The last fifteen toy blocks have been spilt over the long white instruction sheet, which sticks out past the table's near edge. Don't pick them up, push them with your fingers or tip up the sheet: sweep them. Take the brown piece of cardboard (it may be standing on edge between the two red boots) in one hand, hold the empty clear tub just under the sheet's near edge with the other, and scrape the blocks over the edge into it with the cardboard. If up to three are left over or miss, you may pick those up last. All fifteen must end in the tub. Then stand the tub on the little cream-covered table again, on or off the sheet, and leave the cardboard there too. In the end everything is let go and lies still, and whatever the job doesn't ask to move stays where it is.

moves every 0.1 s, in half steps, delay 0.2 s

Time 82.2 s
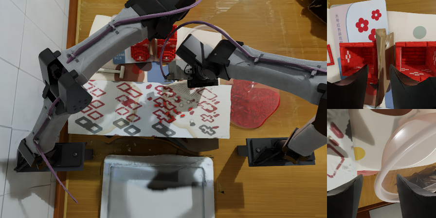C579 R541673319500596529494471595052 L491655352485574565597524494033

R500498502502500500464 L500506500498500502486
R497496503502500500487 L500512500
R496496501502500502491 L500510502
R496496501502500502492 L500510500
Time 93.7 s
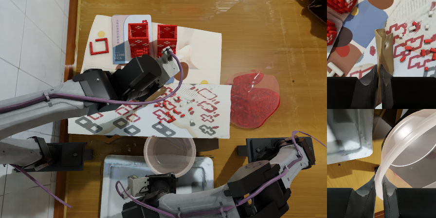C579 R507694229502595532498468595008 L492656302545578543555514418004

L502494502
L502494502
L502496502
L502496502
L503496503
L502496502
L502496502
L502496502
L502496502
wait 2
L508498493
L511498486500504500496
L524498464500512500496
L534498446500516500496
L539498431500522500496
L538498426500522500496
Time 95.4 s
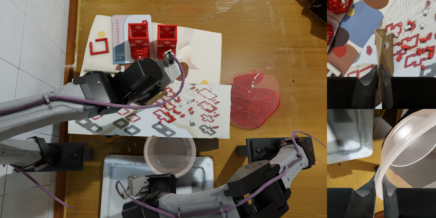C579 R507694229502595531498469595008 L494655297547578541551514415004

L536498426500522500496
L534498425500522500496
L530498425500522500496
L528498424500522500496
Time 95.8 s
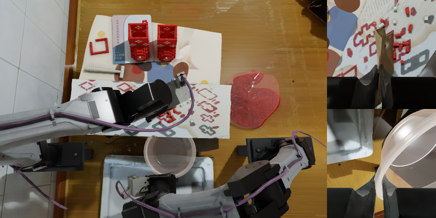C579 R507694229502595531498469595008 L500655286552578535541514410004

L524498427500520500496
L521498431500520500496
L518498434500518500496
L515498438500518498496
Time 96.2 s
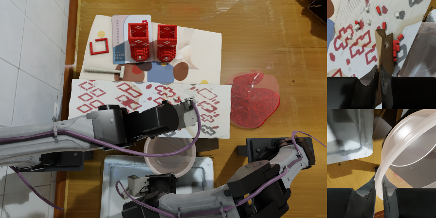C579 R507694229502595531498469595008 L504655272556578528527514405004

L514498446500516498496
L510498451500514500496
L507480469501508494496
L504462482502504490496
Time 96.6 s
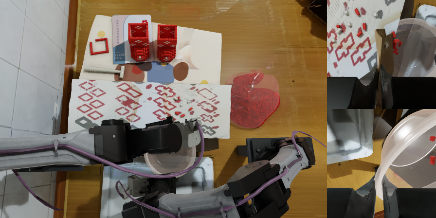C579 R507694229502595531498469595008 L506655263558578523519514403004

L503446503501500484496
L503440517502498482496
L503460544502494490496
L504480568501490496496
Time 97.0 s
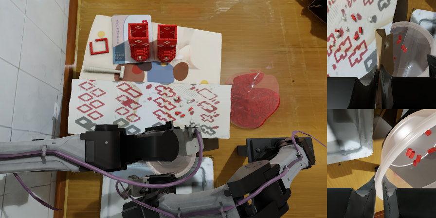C579 R507694229502595531498469595008 L506649261563574521518513402004

R506500499 L507494591502486500496
R514500501 L511492594502486500496
R531498498 L515498593503488503496
R540490494 L515508593503490505496
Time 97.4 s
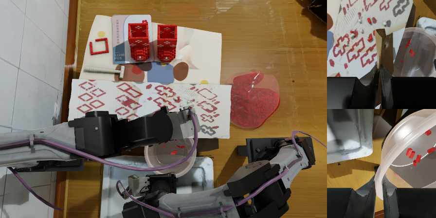C579 R508695229503595532498468595008 L505645271564572526525512404004

R550482496 L513512595501490506496
R556482497 L513510595501490506496
R558486498 L513508595501490504496
R557488500 L513508595501490504496
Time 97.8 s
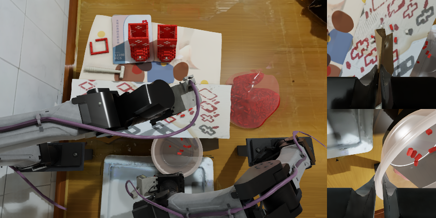C579 R515696228503595530497470595008 L506645285562572532534513407004

R543490501503504503492 L510510596501488506496
R528490502503504503492 L511512592501488506496
R513490505503506505492 L512512568501494504496
R505490505503506505492 L510518559501496506496
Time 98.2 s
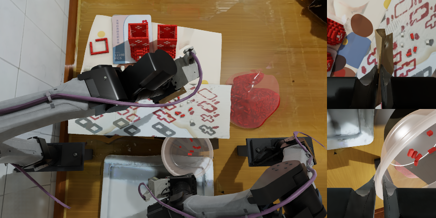C579 R524695227503595530496470595008 L506644300558572537541513410004

R501490506503504505492 L509522555498496508496
R499492506505504503492 L510524551499496506496
R499492506505504503492 L507534536498496508496
R499492506505504503492 L508538522498500510496
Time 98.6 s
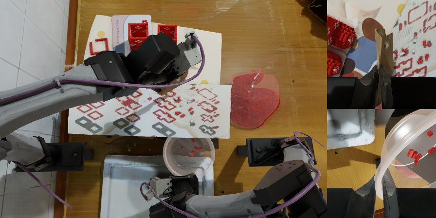C579 R525695227502596529497471596008 L507645308556573539545513411004

R499492506 L510538519498500510496
R499492506 L508536518498500508496
R499494506 L506534518498500508496
R499494506 L506526518499500506496
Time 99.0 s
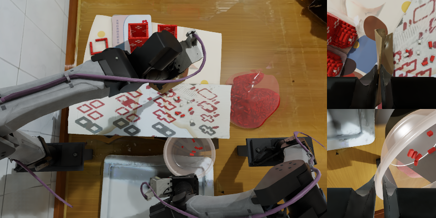C579 R525695227502596530499470596008 L507649310553576538545513412004

R499496506 L506528518499500506496
R499496506 L506530518498500508496
R497498505 L506534518498500508496
R497498505 L506530518499500506496
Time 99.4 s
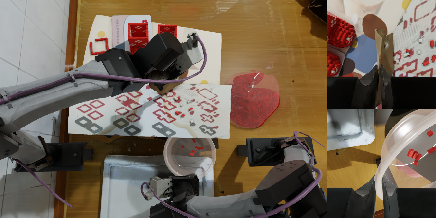C579 R525694227502595530499470595008 L507651310552577538545513412004

R497498505 L505522517
R497498505 L505518517
R497498505 L505518517
R497498505 L505518517
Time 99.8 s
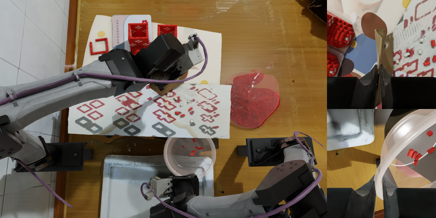C579 R525694227502595530499470595008 L507653310551578537545513412004

R497498505 L505518517
R497498503 L505514513
R497500503 L504504509
R497500503 L505498503
R497500503 L503498503
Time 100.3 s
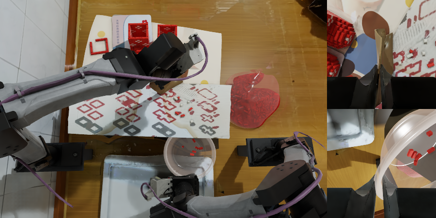C579 R525694227502595531499470595008 L508655312549579537545514412004

R497500503
R497500503
R497500503
R497500503
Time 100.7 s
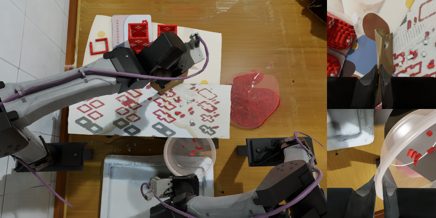C579 R525694227502595531499469595008 L508655312550579537544514411004

R497500503
R498500502 L504500493500502500496
R498500500 L509500486
R497500493 L520502465500510500496
R497500487 L530502447500514500496
R497500485 L538502426500520500496
R495504483 L543502415500522502496
R495506483 L539502412500522502496
R497508483 L537502414500522502496
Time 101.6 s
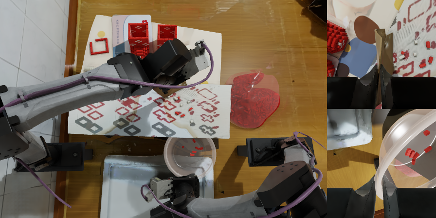C579 R525693227501594533498467594008 L512655306552578534539514409004

R497508483494500501492 L532502415500520502496
R497510483494500499492 L531502412500520502496
R500510482494500499492 L529504412500522502496
R497510483494500499492 L525504411500522502496
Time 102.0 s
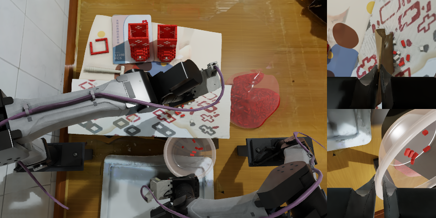C579 R525693227501594534499466594008 L518655294556578528529514405004

R499510485494500499492 L523504413500520502496
R501510486492500498492 L519504412500520502496
R503510486493500496492 L516504415500520502496
R505510487495500497492 L513504419500518502496
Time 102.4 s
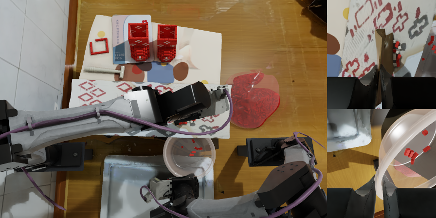C579 R524693227500594534499466594008 L522655281558578522518514403004

R504510489495500497492 L510504424500516502496
R506508491495500497492 L509504426500516502496
R504504491 L506504434500514502496
R501502494 L505504440500514502496
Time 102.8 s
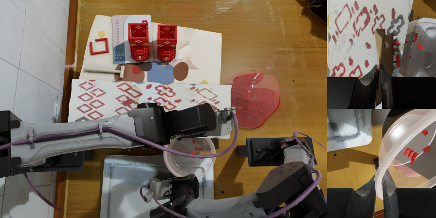C579 R525694226501594533499467594008 L525655269560578516508514401004

L501486457500510498496
L498468469501506494496
L491450486499502487496
L484432497497500483496
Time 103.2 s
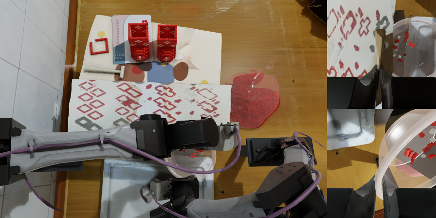C579 R525694226502595531499469595008 L526655264561578513504514401004

L469434520492494482496
L451450539487488483496
L436480560484482490496
L430500561481482494496
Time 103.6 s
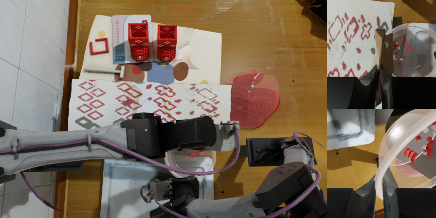C579 R525694225502595531499469595008 L526648265567573513505512401004

L433502555479482493496
L434498551477484491496
L437492548478484489496
L440492541479486492496
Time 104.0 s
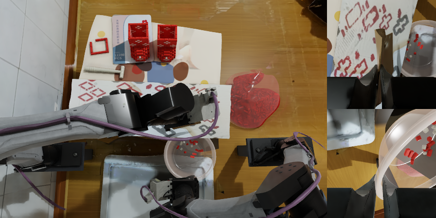C579 R525694225502595531499469595008 L517648278568572515517504402004

L454492523483490492496
L460494514485492493496
L463496511485494495496
L463496511487494495496
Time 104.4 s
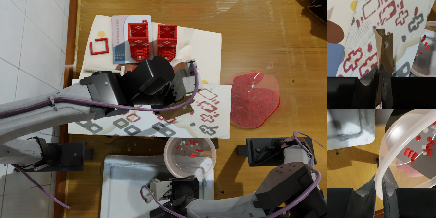C579 R525694225502595531499469595008 L510648288569571515526496403004

L468496507489494496496
L469496500489496496496
L475494495491496496496
L477494493493496496496
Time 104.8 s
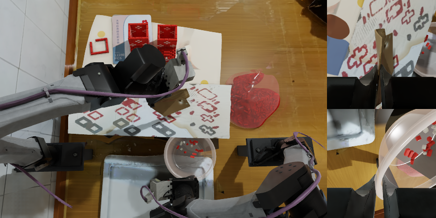C579 R525694225502595531499469595008 L507648292570570514529491405004

L477492495493496496496
L476494497493496496496
L473494500493496496496
L477494493495496497496
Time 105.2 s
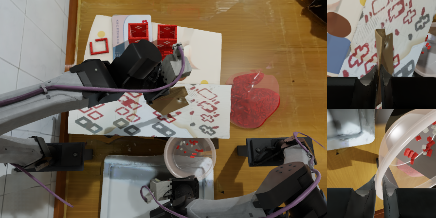C579 R525694225502595531499469595008 L505648294570570514531488406004

L480494488495498497496
L483494484
L485494485
L485494485
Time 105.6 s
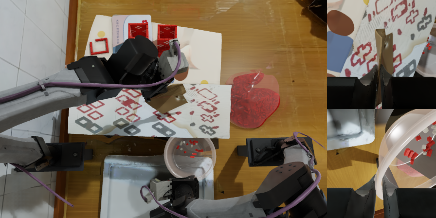C579 R525694225502595531499469595008 L504648296571570514532486406004

L485494485
L488494489
L493496492
L497502495
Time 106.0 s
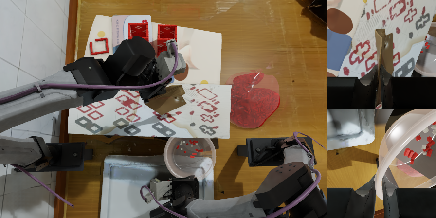C579 R525694226502595531499469595008 L503647295571569513532485406004

L498504498
hold
hold
hold
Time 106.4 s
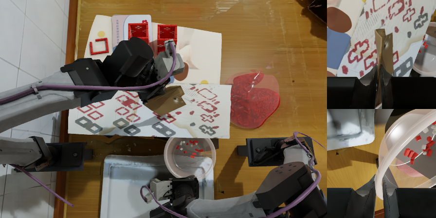C579 R525694226502595531499469595008 L502647294571569513532484407004

R502500490 L495504503497494497496
R502500480 L489508506491490494496
R501500455504500501492 L479516510483480486496
R500498433506502501492 L474518515475472482496
R501488429506504501492 L469524510469466481496
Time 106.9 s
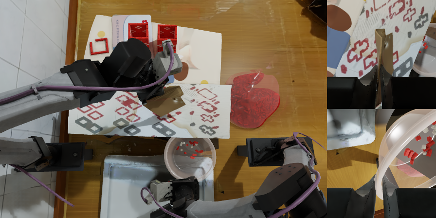C579 R525694224502595532498468595008 L501648294573567514535482408004

R502480433505506503492 L470526508466466478496
R500454461505508503492 L469528502464464478496
R500434482505508505492 L469528500463464480496
R499418496505506505492 L472530498461464480496
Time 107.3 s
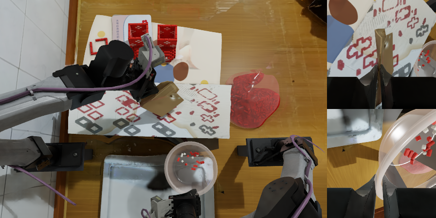C579 R526691212502593536496464593008 L495653298578559520548464420004

R496406499505504507492 L474530499462464478496
R492394500502502511492 L472532496462464478496
R491390504499502514492 L473534494461464480496
R497398526497502514492 L475534493465466482496
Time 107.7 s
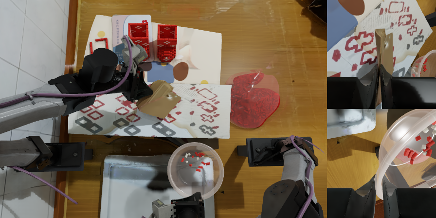C579 R528683213507591541495459591008 L491658298581554525555448435004

R503412546495502513492 L478536495467468483496
R511426566496502509492 L482538498470470486496
R519438586 L484544501472472488496
R519454592 L485550501475476493496
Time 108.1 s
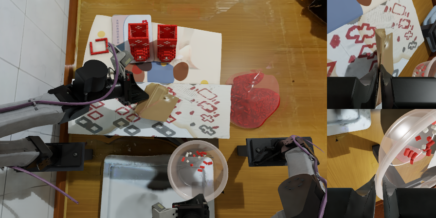C579 R528671215502591540498460591008 L488662296583548530556432453004

R519464592 L485560501476478497496
R515474593 L487552503481482502496
R514480597 L489542506487484503496
R514484599 L492530509493488505496
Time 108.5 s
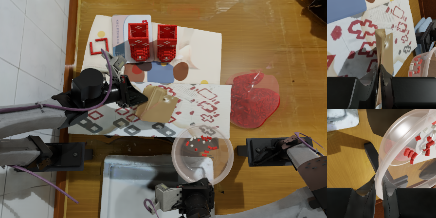C579 R531666229503591540500460591008 L486666294584544533554423465004

R516484599 L494524509495492505496
R516484597500494500492 L494524507497494505496
R519486596500494500492 L496522507497494505496
R519486596502492500492 L494524507496496507514
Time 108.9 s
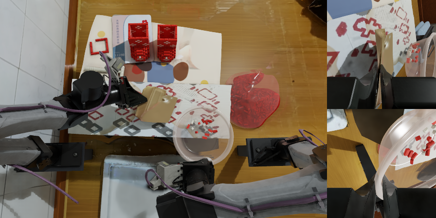C579 R532666246503592540501460592008 L486668294583544534554422470004

R519486596502492498492 L497518505497496505508
R519486596502492498492 L499514506499498504512
R519488596500494498492 L499516504500498502505
R521488594500492498492 L501516504502500500512
